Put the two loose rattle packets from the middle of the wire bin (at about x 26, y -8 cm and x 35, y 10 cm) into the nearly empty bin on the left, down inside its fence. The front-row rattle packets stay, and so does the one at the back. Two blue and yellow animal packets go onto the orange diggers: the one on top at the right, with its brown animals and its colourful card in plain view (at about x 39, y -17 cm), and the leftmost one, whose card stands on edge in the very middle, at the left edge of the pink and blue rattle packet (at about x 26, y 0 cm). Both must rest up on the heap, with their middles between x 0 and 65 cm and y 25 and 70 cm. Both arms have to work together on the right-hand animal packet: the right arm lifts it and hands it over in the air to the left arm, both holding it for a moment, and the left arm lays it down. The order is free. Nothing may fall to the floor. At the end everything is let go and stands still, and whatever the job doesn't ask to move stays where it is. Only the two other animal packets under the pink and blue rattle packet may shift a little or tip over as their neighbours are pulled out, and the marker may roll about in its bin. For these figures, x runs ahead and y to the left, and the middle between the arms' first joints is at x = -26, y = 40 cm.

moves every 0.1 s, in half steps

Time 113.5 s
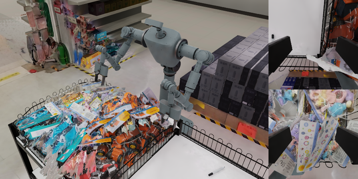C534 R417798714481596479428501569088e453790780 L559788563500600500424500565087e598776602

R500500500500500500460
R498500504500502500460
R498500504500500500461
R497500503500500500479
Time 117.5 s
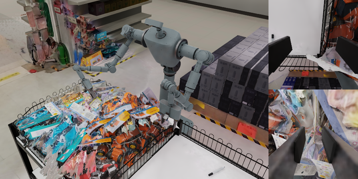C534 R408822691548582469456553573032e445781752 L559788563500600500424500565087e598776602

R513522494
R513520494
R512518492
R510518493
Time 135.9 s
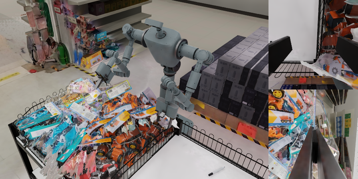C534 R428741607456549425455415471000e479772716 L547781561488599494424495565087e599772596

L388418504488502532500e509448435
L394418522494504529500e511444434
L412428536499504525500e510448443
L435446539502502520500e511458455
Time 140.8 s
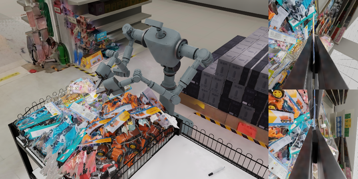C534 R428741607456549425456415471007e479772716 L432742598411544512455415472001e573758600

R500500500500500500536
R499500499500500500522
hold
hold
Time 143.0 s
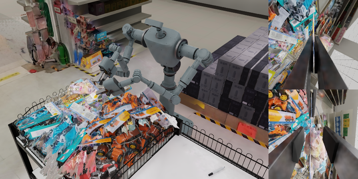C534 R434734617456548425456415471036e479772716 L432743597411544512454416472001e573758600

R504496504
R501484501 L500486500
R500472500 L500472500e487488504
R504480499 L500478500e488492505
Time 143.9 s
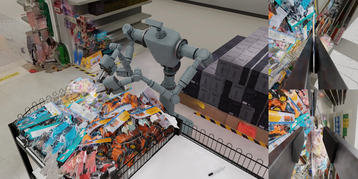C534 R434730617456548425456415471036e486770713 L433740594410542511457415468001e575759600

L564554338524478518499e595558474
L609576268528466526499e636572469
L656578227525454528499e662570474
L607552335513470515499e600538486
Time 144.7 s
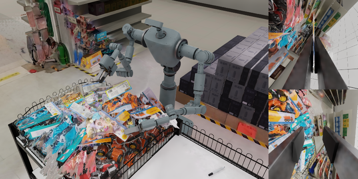C534 R434730617456548425456415471036e486770713 L487757512406511469509419442001e621776593

L549506456500490503499e531502499
L509502492
hold
hold
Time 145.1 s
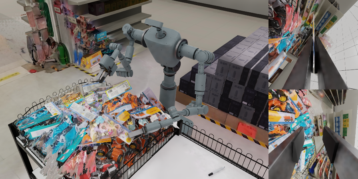C534 R434730617456548425456415471036e486770713 L491758509406511467511419442001e625776593

hold
L508510488499498499499e501500499
L530540449497492494499e503500500
L559580404499484487499e500500500
L592618372500478482499e499500501
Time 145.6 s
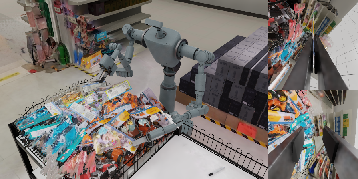C534 R434730617456548425456415471036e486770713 L500769495410516459510417445001e625776593

L620648361500474476499e500500503
L645674368504472475499e500500503
L658690388507474475499e498500504
L660698418510478475499e497500503
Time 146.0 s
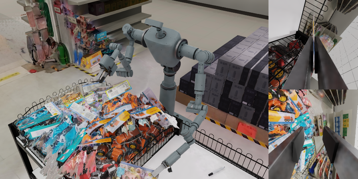C534 R434730617456548425456415471036e486770713 L531807470424534444504417444001e625776594

L651692453513482478499e497500503
L631674482514484482499e497500503
L603648504515488487499e497500503
L573612515510492491499e497500503
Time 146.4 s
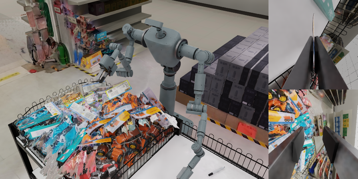C534 R434730617456548425456415471036e486770713 L555840467434547441499422437001e625776595

L540564512506496495499e497500503
L514524506e499500499
hold
hold
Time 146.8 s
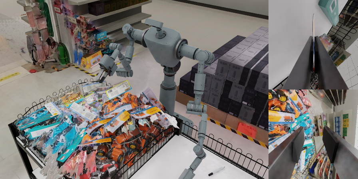C534 R434730617456548425456415471036e486770713 L560848468436550441499424435001e624776595

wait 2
L500502500
L500504500
L500504500
L500504500
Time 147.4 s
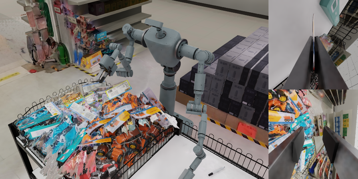C534 R434730617456548425456415471036e486770713 L559849469436550442499424435001e624776595

L500504500
L501506499
L500504500
L500504500
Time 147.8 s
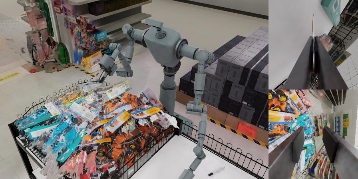C534 R434730617456548425456415471036e486770713 L559850469436550442499424435001e624776594

hold
L500502500
L501504499
L500504497
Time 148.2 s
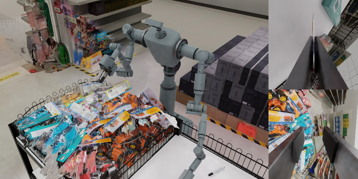C534 R434730617456548425456415471036e486770713 L559850469436550442499424435001e624776594

L500504500
L500504500
L500506500
L500504500
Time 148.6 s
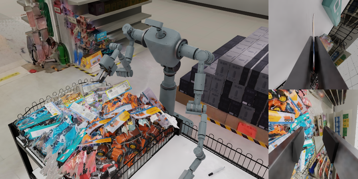C534 R434730617456548425456415471036e486770713 L559851469436550442499423436001e623775593

L500504500
L500506500
L500506500
L501506499e509494492
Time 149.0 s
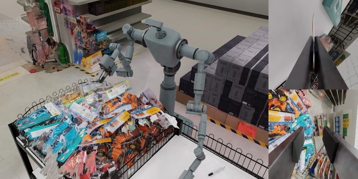C534 R434730617456548425456415471036e486770713 L559851468436549441500423436001e623774592

L501506499e509494492
L503506500
L500506500
L500506500
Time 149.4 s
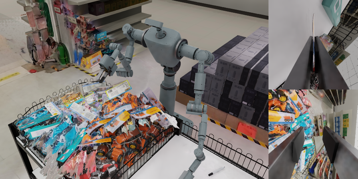C534 R434730617456548425456415471036e486770713 L558851468436549441500423436001e623773591

L500504500
L500500500
L500500500
hold
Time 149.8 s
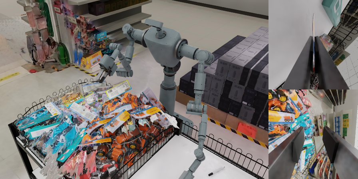C534 R434730617456548425456415471036e486770713 L558852467436549441500423436001e623773591

hold
L500500500500500500539
L500500500500500500539
L500500500500500500525
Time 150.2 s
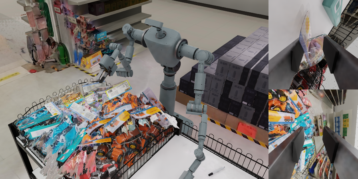C534 R434730617456548425456415471036e486770713 L558852468436549441500423436038e623773590

hold
hold
hold
hold
L504472534
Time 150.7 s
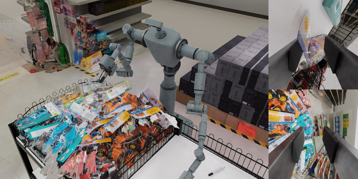C534 R434730617456548425456415471036e486770713 L559850468436549441501424436040e624774593

L504470537
L505468563
L511428552
L522412542
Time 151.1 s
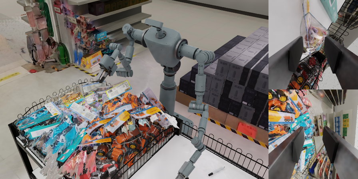C534 R434730617456548425456415471036e486770713 L560841478436550442500424435040e632785607

L527404527
L525402526
L525400526
L525400526
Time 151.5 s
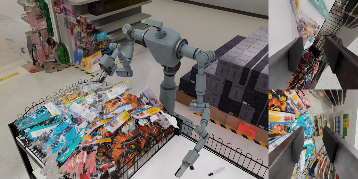C534 R434730617456548425456415471036e486770713 L566818484436550441500424435040e636788615

L525400526
L525400526
L515442514
L504484502
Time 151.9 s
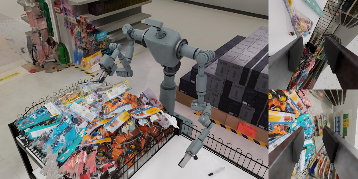C534 R434730617456548425456415471036e486770713 L570802488436549441500423436040e639789616

hold
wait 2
R497502500499502499500e501502501
R493508498496504493500e504504504
R489514497491506484500e507506507
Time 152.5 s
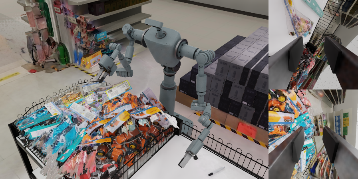C534 R433731617456548424452416474036e486770713 L570802488436549441500423436040e639789616

R483522496487510477500e509508510
R478530496485514471500e513512512
R472538496479518465500e516512515
R466544498475520458500e517514517
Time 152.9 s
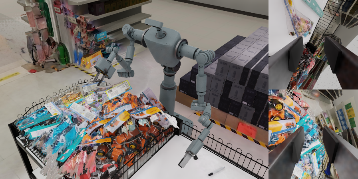C534 R428737616459547422432428492036e489772716 L570802488436549441500423436040e639789616

R460554501476524452500e519514518
R454558503475528448500e519514518
R453564507472530445500e521514521
R448572514469532442500e526516523
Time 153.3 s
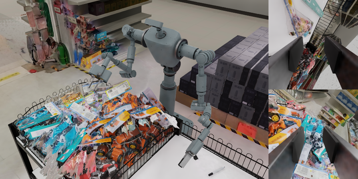C534 R418749617461547420410462521036e493775720 L570802488436549441500423436040e639789616

R446578521468536440500e525516526
R442584528469538439500e525516526
R440590535468540437500e524514524
R439592543468542437500e525514526
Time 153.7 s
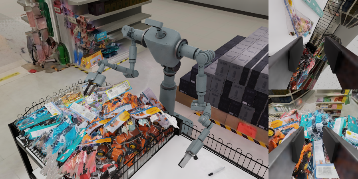C534 R405765623460545420415513551036e498778725 L570802488436549441500423436040e639789616

R441596550468544440500e525514526
R442598558469544442500e525512528
R445600565471544443500e524512527
R447596569470544449500e523510525
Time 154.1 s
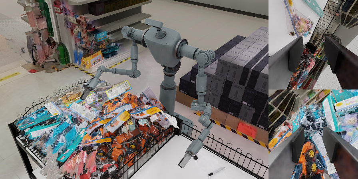C534 R392785635453545424450558565036e503781730 L570802488436549441500423436040e639789616

R455594573473542455500e524510524
R459590574475542458500e521508524
R465582572478538461500e517508519
R471574569481534466500e513506518
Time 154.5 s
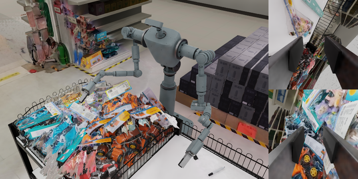C534 R384802650446547430491579561036e507782735 L570802488436549441500423436040e639789616

R475564562482530473500e515506516
R483552550486524478500e512504513
R488538538491518484500e508502509
R493520522496510493500e505502506
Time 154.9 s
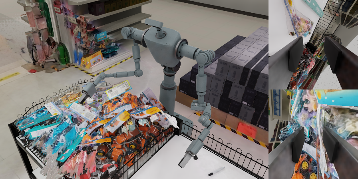C534 R380812659442549435511584553036e509783737 L570802488436549441500423436040e639789616

R500508508e503500503
hold
hold
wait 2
R492506494497502500500
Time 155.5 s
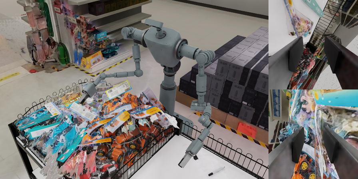C534 R380812660441549435512584553036e510783737 L570802488436549441500423436040e639789616

R482512486
R481514482497504500500e472518523
R488506489e475524535
R492510491
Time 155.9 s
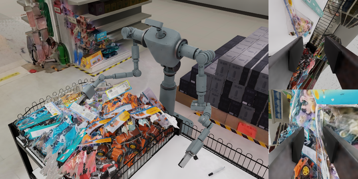C534 R377815657440547436514585550036e505786741 L570802488436549441500423436040e639789616

R485512486
R484514482e462516523
R489508488e464520535
R486506491
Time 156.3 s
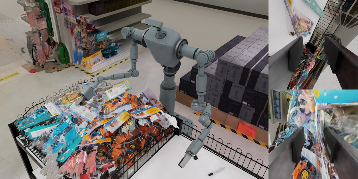C534 R375817654440548436514585550036e499789745 L570802488436549441500423436040e639789616

R485512486
R491508490500500500464e477506510
R496500498500500500464e485506513
R499500501503498500481
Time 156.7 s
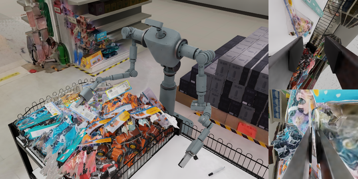C534 R373819653440548436513585551005e496790746 L570802488436549441500423436040e639789616

R499500501500500500495
hold
hold
hold
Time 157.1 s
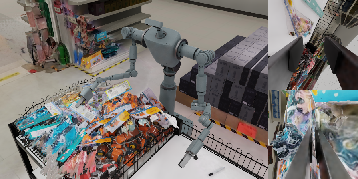C534 R373819653440548436513585551003e496790747 L570802488436549441500423436040e639789616

R500488503
R501476507
R487460522492500491497
R477452534484500482497e453514531
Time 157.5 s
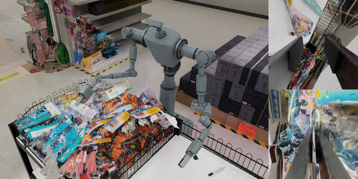C534 R372814655443549434518586547003e494790747 L570802488436549441500423436040e639789616

R465444539479502479497e441514536
R465444539477500477497
R465446539475500474497
R465446539475502474497
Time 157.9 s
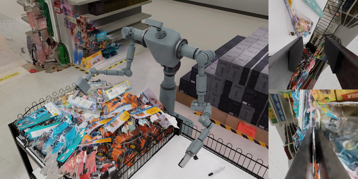C534 R366802663452546425535588532003e483791751 L570802488436549441500423436040e639789616

R468446534476502476497
R472444528476500476497
R481420512476504492497
R487398498478508509497
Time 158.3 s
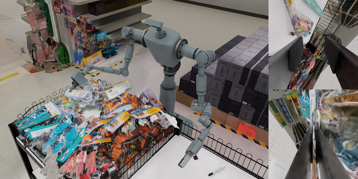C534 R361788668455537419545588515003e476790749 L570802488436549441500423436040e639789616

R495392486477508513497
R494392484478508514497
R496394477481510515497
R497396473481510515497
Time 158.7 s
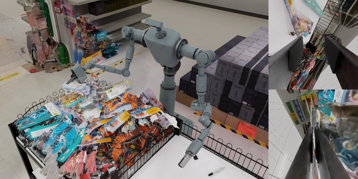C534 R360765664446519418536593498003e480788743 L570802488436549441500423436040e639789616

R507402456481510515497e518492478
R513410443482510516497e521494481
R525420432484508515498
R530422428485508513498
